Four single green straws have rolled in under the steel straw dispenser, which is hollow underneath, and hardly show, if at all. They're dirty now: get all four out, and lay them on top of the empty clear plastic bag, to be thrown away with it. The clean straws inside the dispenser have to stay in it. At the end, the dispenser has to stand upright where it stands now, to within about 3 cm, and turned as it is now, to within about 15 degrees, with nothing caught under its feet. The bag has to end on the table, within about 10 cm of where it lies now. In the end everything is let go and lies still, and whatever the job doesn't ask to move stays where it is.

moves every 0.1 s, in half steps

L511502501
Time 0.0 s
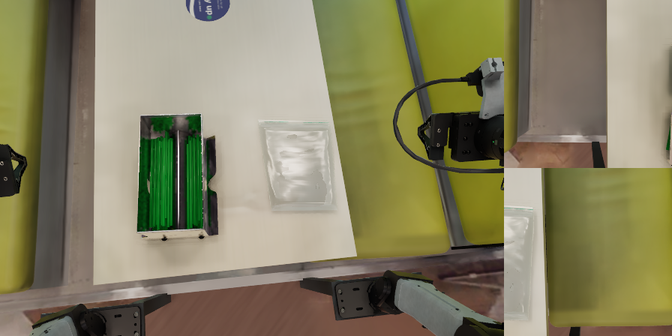C574 R589633295497588547599498511098 L417634285496590544599499511098

L523502502
L549506502502502499488
L568506503504500501488
L578504502507498502484
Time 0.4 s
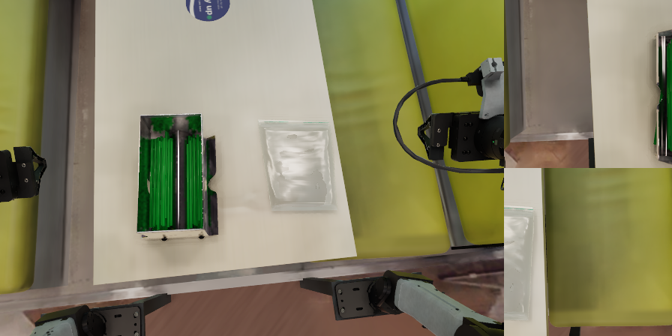C574 R589633295497588547599498511098 L426636286499591542600499505085

L576500505511492501490
L571500508511488501486
L567502510511486501491
L568502511511486501486
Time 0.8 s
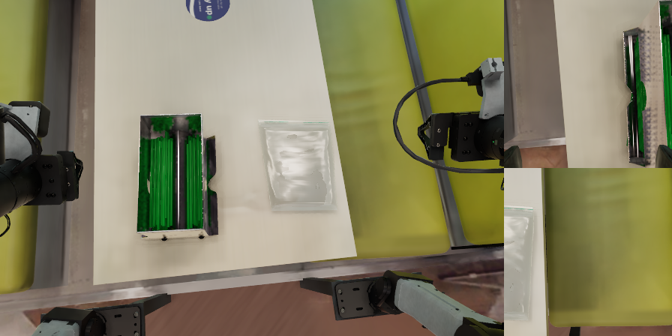C574 R589633295497588547599498511098 L440637286499590544600500502069

L568502511511486501491
L566502512510486499486
L560504514508486500491
L542506515506486500495
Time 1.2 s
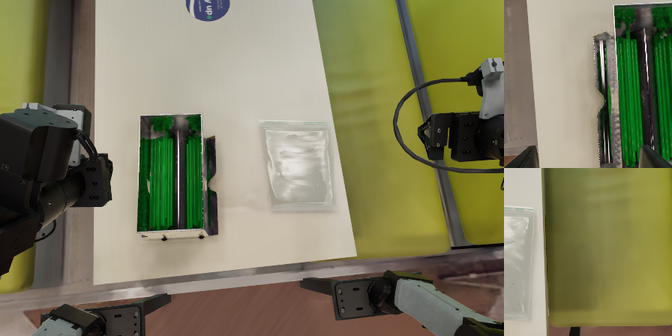C574 R589633295497588547599498511098 L454638286500588547600499502052

L534506515507486502491
L527502513507488502491
L526502511507490502495
L522500510506492500500
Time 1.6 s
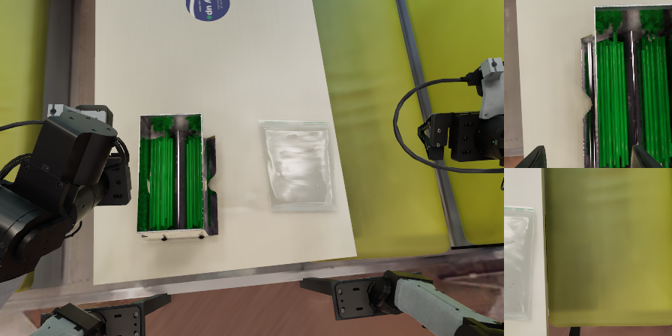C574 R589633295497588547599498511098 L459639287499588548600500503044

L518498511506492500500
L511498509504492501500
L511498509505494503500
L511496509505494503500
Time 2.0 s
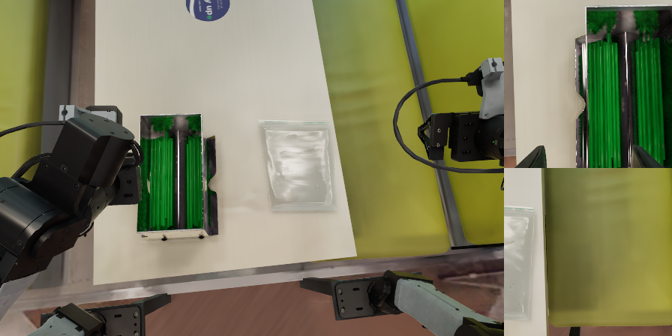C574 R589633295497588547599498511098 L462640287498588548600500505044

L513494509507496502500
L514494511506494500500
L507492510506494500500
L503490510504494501500
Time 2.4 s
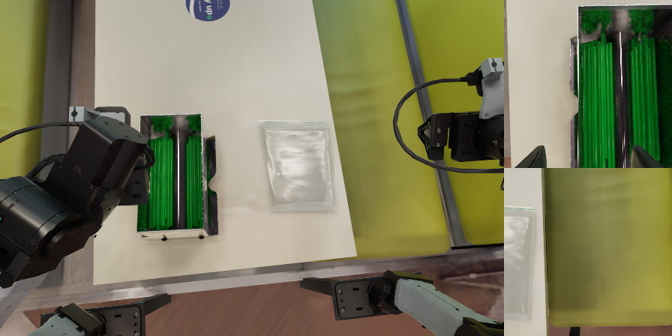C574 R589633295497588547599498511098 L465641287498588548600500505044

L498490509504496501500
L498488509506496500500
L498488507506496500500
L498488507506496500500
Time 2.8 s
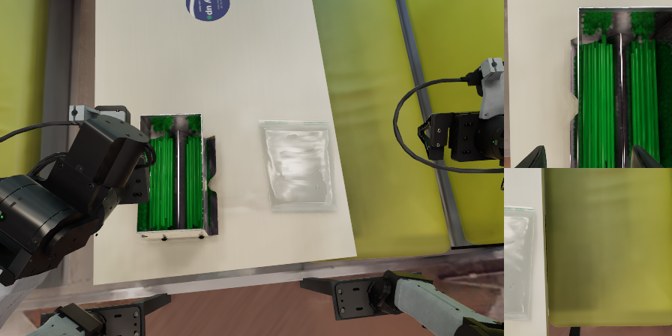C574 R589633295497588547599498511098 L465641288497587548600500506044

L500490506
L499492504
L501496502
hold
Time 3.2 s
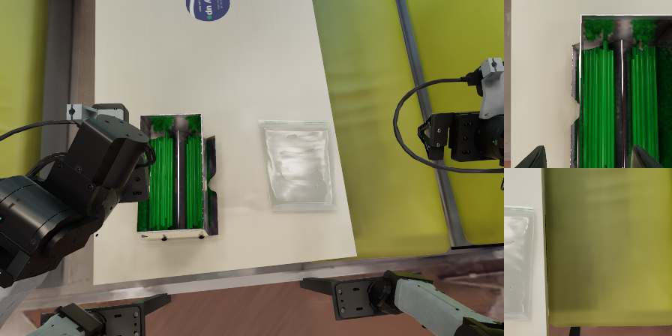C574 R589633295497588547599498511098 L465640288496586550600500507044

hold
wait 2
L498512501498502501500
L497524503496502499500
L495554504490502501500
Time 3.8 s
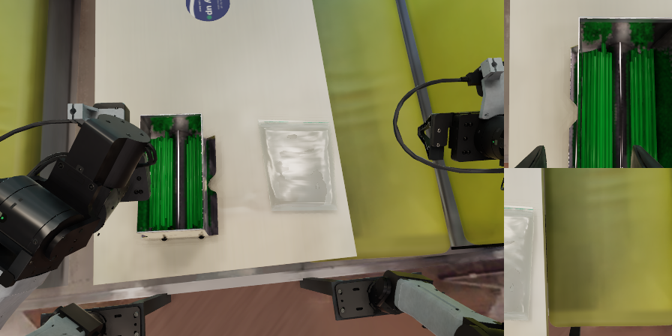C574 R589633295497588547599498511098 L465640289497586551600500507044

L492580502485504500500
L490594503483506499500
L491594505484508496500
L496588507486508494500
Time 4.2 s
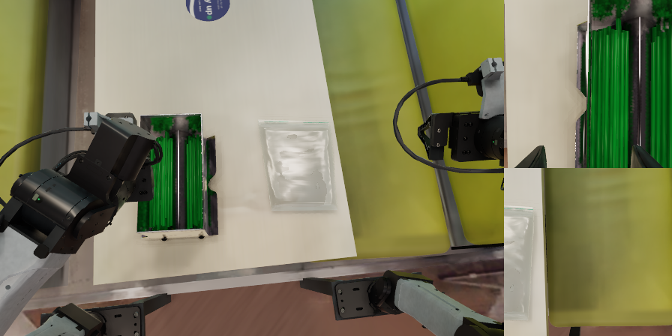C574 R589633295497588547599498511098 L463655290494590542600503508044

L500586508488508493500
L503582510492508494500
L505578511494508493500
L505562509494506495500
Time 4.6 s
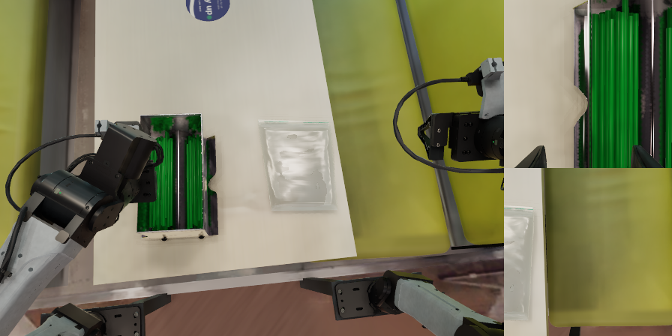C574 R589633295497588547599498511098 L462667291496592539600502506044

L505552511496506495500
L505546509497506497500
L501548504495504497500
L501544502495504497500
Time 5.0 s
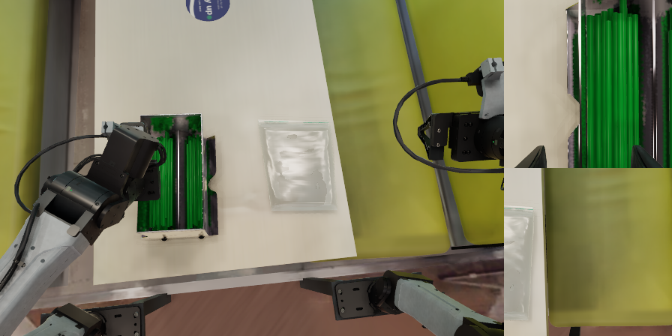C574 R589633295497588547599498511098 L463672293497592540600501505044

L500540500495504497500
L498534499496504499500
L497532497494504500500
L497534497494504500500
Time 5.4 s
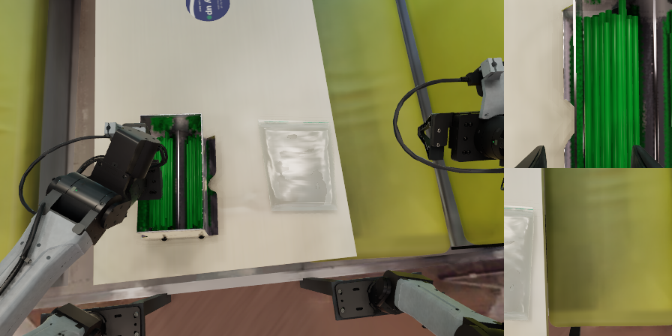C574 R589633295497588547599498511098 L463674294498591541600500505044

L496538495492504500500
L496538493492502500500
L496530493492502500500
L495524491494502500500
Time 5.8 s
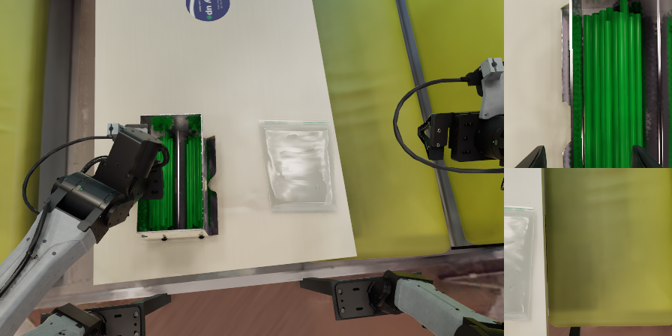C574 R589633295497588547599498511098 L463677294498591541600500505044

L495520491494502500500
L495522489492502500500
L495520489492502500500
L495518489494502500500
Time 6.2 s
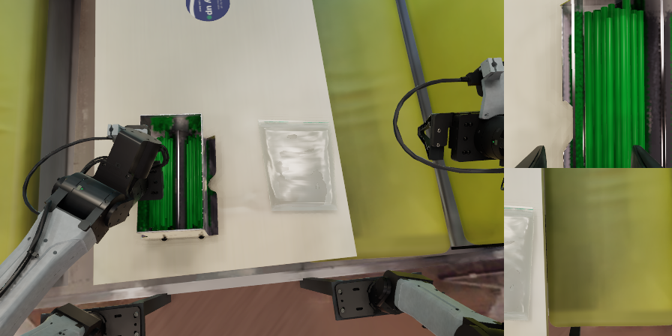C574 R589633295497588547599498511098 L463678294498592540600500505044

L498512492494504500500
L499506496
hold
hold
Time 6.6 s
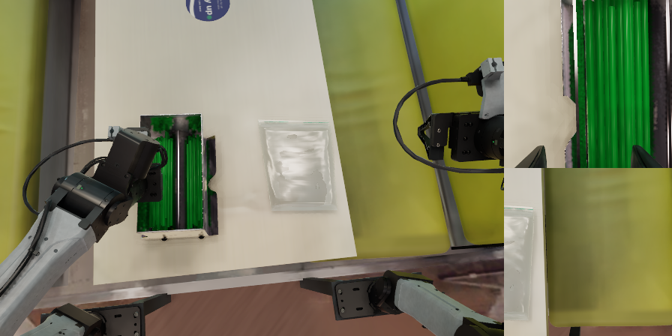C574 R589633295497588547599498511098 L462680293499593538600500504044

hold
hold
L500498500500498500460
L500498500500498500460
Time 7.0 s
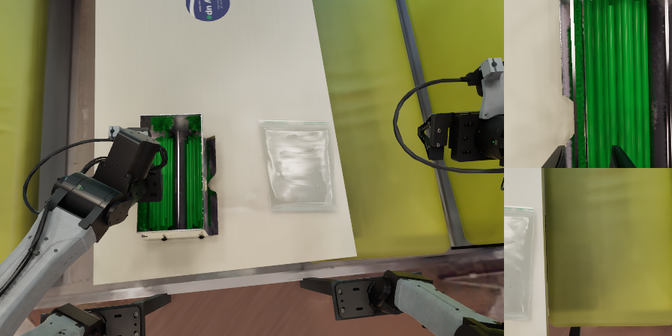C574 R589633295497588547599498511098 L462680293499593537600500504013

L500498500500498500476
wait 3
L506490500501502498497
L509480502502502493497
L517460501502500485497
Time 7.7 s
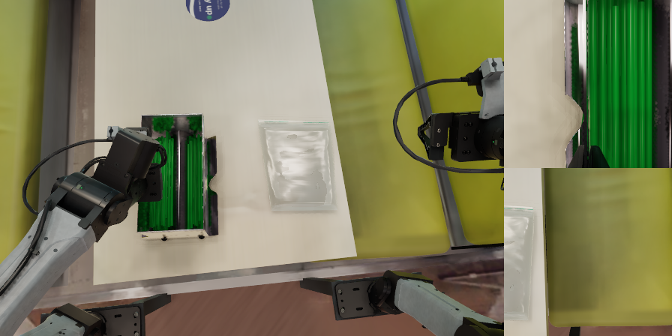C574 R589633295497588547599498511098 L462680293498593537600500505003

L525440501502500479497
R489506497 L528418504504500478497
R480510495 L531400512508500477498
R457522490498500501500 L525396536516498477497
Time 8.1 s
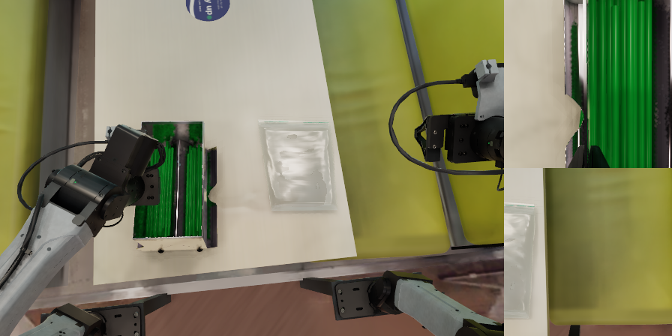C574 R589634295497588547599497512098 L462677288499596528600500503003

R440530486 L519394559522498477497
R431534485498504501493 L507410588527496478497
R432534489498508501493 L497426603528498481497
R435532492500510500492 L489440614528498483497
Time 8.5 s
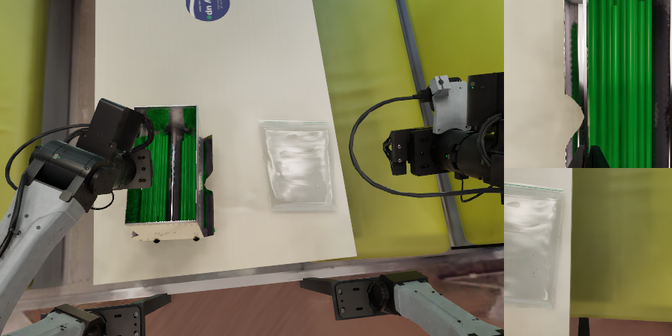C574 R577639291494590543598498518092 L460671294500597526600499505003

R435536492501512502500 L490442615529500485497
R437536491501514502495 L493438619531502485497
R437534491502514501500 L494432623533504484497
R436532494502514501495 L495428624535504484497
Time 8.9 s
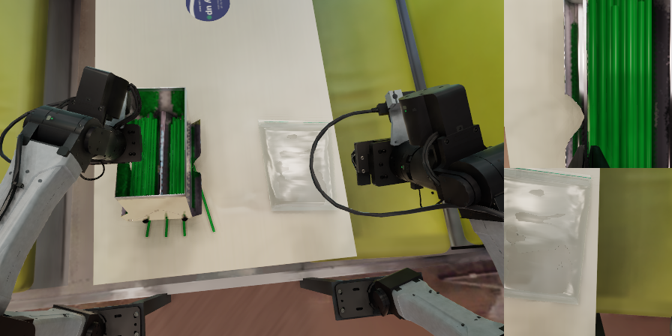C574 R564646288494591541598498519086 L454673305497597523600502506003

R433534492502514501500 L492428623535504484497
R434536494501514502495 L490432622533504486497
R434540494500514500500 L489432620532504487497
R434542494500514500495 L487434618532504489497
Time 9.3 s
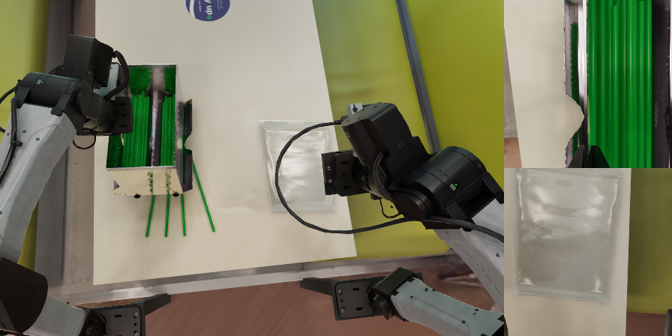C574 R552651285494592540598499519080 L448673319496597524600502506003

R432542495500512500500 L485434615532504489497
R432542495500512500494 L484432611532504489497
R432542495500512500500 L482432611530502489497
R431542493500512500495 L482430611530502489497
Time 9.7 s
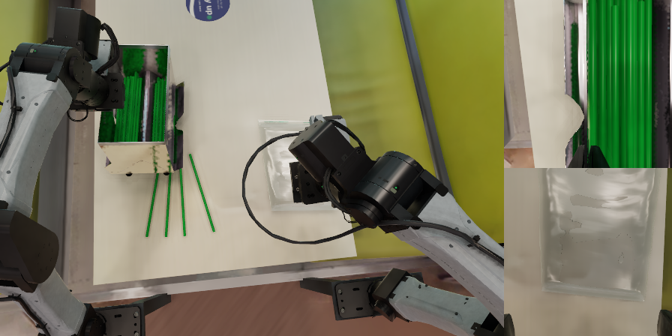C574 R539657282494593538598499519073 L443675332495597525600504505003

R438538493500512500500 L485430604530502489497
R456528498502510501500 L491430582528502490497
R465522500502510501500 L494430566526502490498
R469518501504508501500 L498428557524502491497
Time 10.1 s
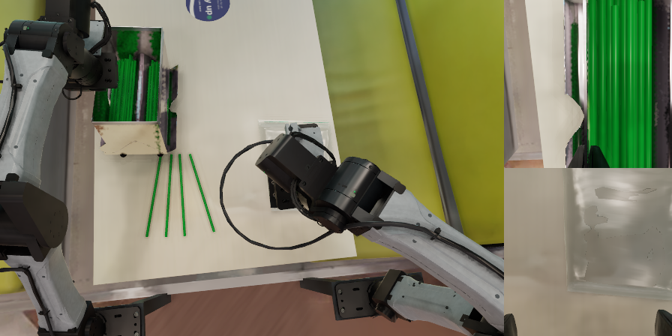C574 R529663280494593536599500517070 L438675344495596526600504504003

R471520500501506498500 L498430557524502491497
R473518502501506498500 L497432555526500490497
R480512502502506499500 L498434549526498490497
R485504504504506501500 L499432540526498490497
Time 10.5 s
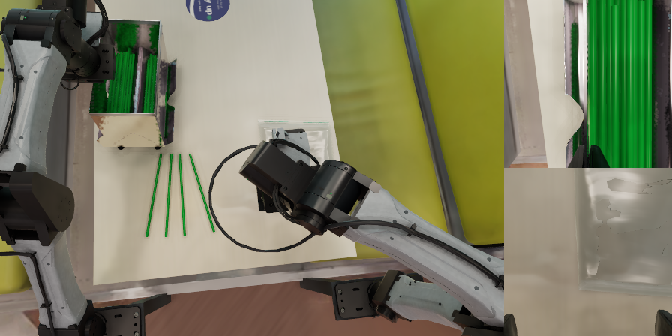C574 R525666279495594535599500516070 L437675348495596526600504503003

R485500504504504501495 L501432539527500492497
R485502504504504499495 L502432541527500492497
R482504503 L498432544527498492497
R480504504 L497434547527498492497
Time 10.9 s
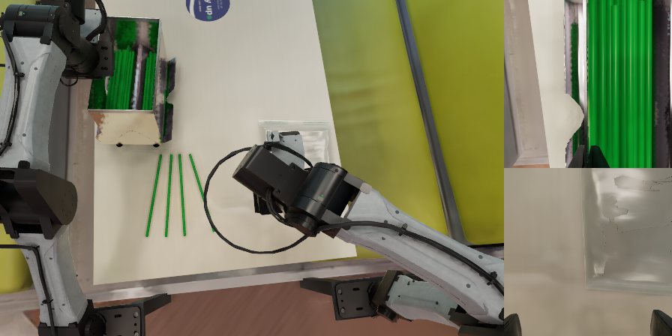C574 R523667279495594535599500516066 L436675350496596526600504502003

R487500506 L499434540527498492497
R492496509 L501432533525498493497
R496494509 L503432526525498493497
R496494509 L503432526525498493497
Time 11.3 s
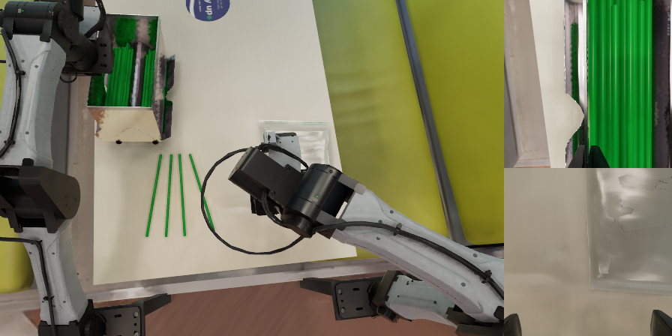C574 R522668279495594535599500515066 L436675351496596526600504502003

R498494509 L503432526525498493497
R498494507 L503432526525498493497
R498496507 L503434526525498493497
R499498504 L506440527525498493497
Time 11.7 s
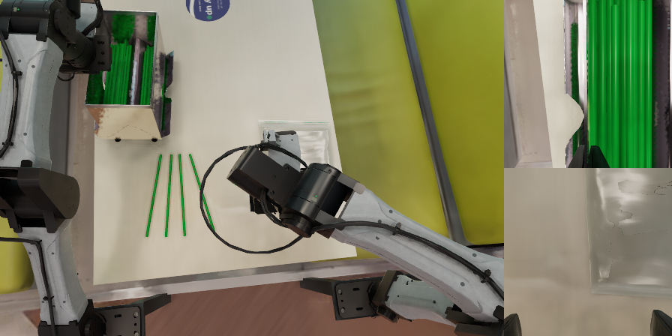C574 R522667280495593536599500514066 L435673352496596529600503503003

L507450523521498492497
L509454516517498493497
L508456512515498496497
L507464508512498497497
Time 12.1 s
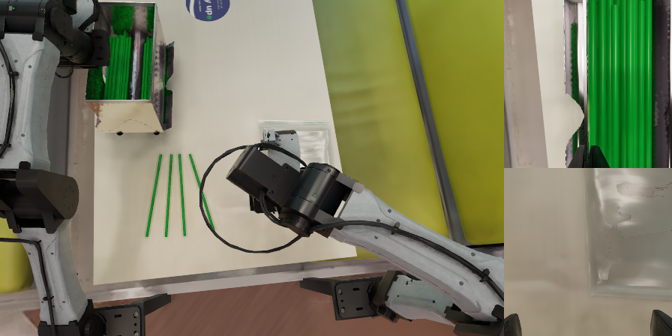C574 R522667280496593537599499514066 L436671354498594533600501504003

L504472505510500497497
L503482503
L502492501
L501504502
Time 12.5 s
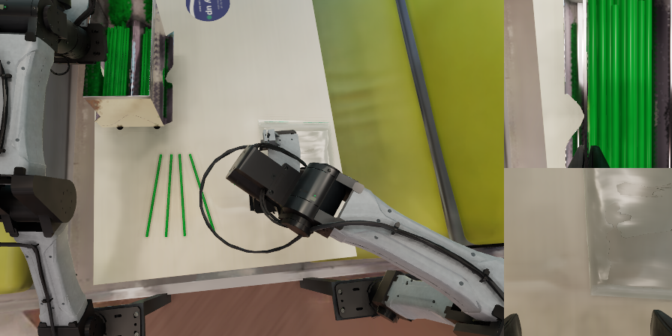C574 R522667280496593537599499514066 L436666355499593537600500504003

L500512500
L500518500
L499516498
L499510498
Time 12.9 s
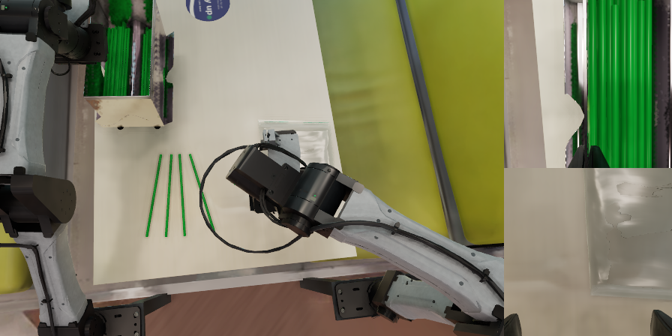C574 R522667280496593537599499514066 L436666355499593538600499504003

L499508498
L499506498
hold
hold
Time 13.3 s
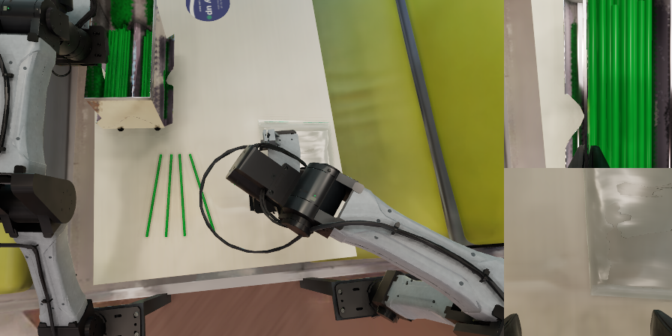C574 R522667280496593537599499514066 L436667355499593536600500504003

hold
R491506496496498499500
R480514495494498500500
R459530489487496500500
R443544483483496499500
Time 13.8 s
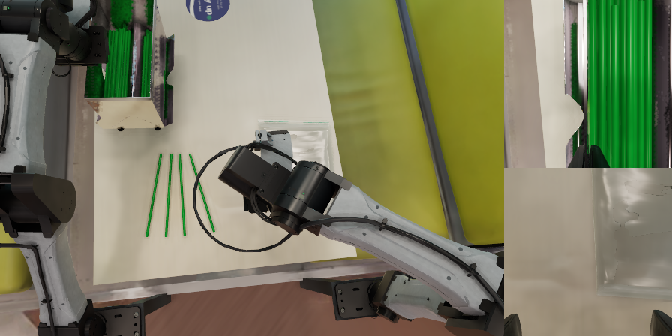C574 R518669280496594534599498516066 L436667355499593536600500504003

R430550481479496500500
R424552481477496500500
R424550481475496501500
R425550480475496501500
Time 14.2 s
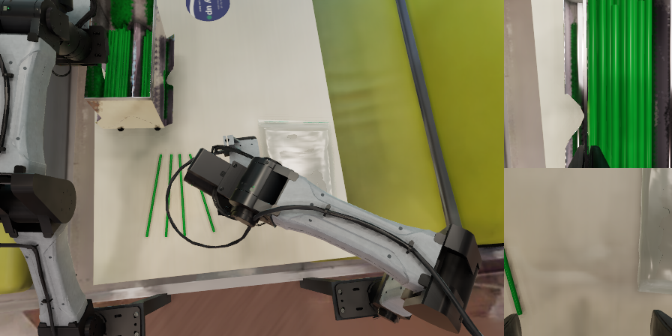C574 R506677278497597525598498519066 L436667355499593536600500504003

R428550475475496501504
R431552472475496499500
R433552471474496497500
R440548474474498497500
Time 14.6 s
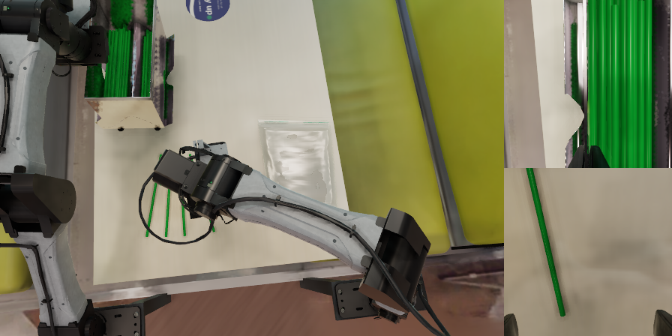C574 R495683276496599517598500522069 L436667355499593536600500504003

R460538476478498496500
R470532477480500495500
R477526480482500495500
R477526480484498494500
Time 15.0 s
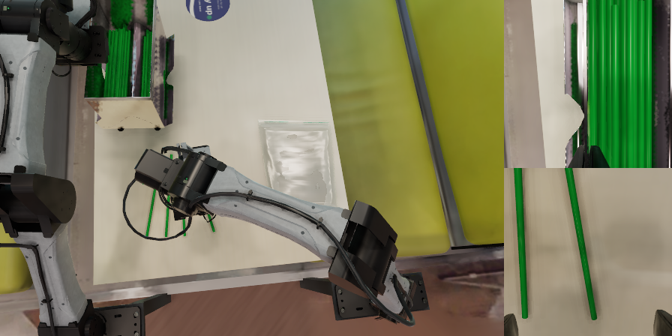C574 R486688275496600509597502523069 L436667355499593536600500504003

R484526480484498494500
R490524480486498494500
R497518482488500495500
R497516484488500495500
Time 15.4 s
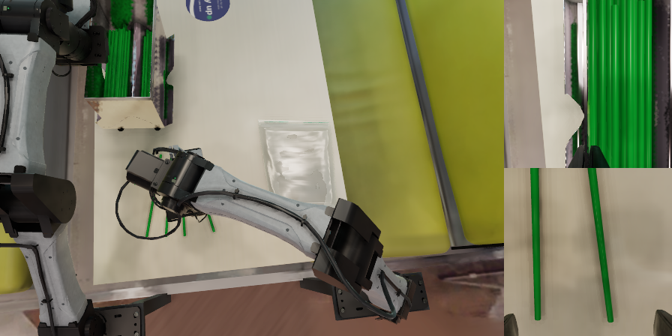C574 R483690274497600505597502524069 L436667355499593536600500504003

R497516484490500495500
R494518485490500495500
R494522485488500495500
R500518485490500495500
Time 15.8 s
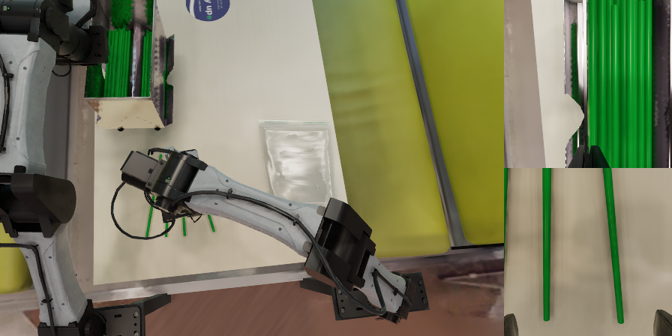C574 R481691273497600504597502525069 L436667355499593537600500504003

R505514488490500495500
R509510489492500494500
R507508490493500496500
R507510490493500496500
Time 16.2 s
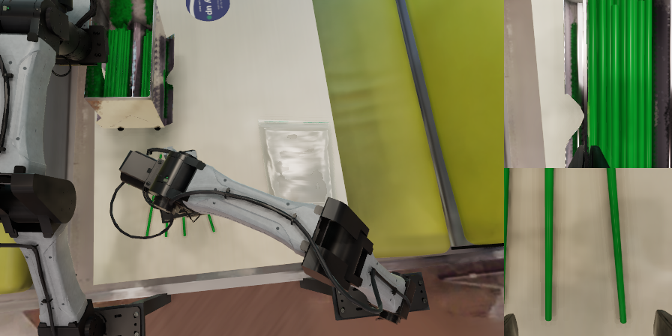C574 R481692273497600502597502525069 L436667355499593537600500504003

R509512489493500496500
R508510491494500495500
R507508494
R505506496
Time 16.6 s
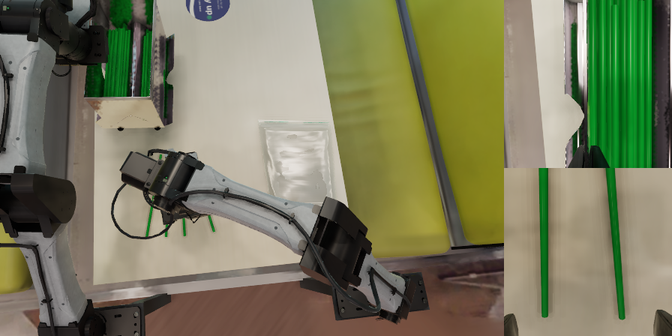C574 R481693272499600500597501525069 L436667355499593537600500504003

R504504499
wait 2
R498506509
R496512516
R491526534
